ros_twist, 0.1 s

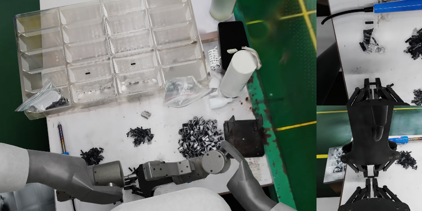R 212 83 37, -1 93 -38, 100 1 0, 5. L 212 108 37, 0 0 -100, 100 1 0, 13. Camera 105 17 1117, 28 -5 -96, -19 -98 0

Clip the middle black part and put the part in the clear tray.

right_twist: {linear: {x: 0.001, y: 0.019, z: -0.001}, angular: {x: 0.00, y: 0.00, z: 0.00}}
right_gripper: {position: 0.000}
left_twist: {linear: {x: -0.004, y: 0.006, z: -0.002}, angular: {x: 0.00, y: 0.00, z: 0.00}}
left_gripper: {position: 0.000}
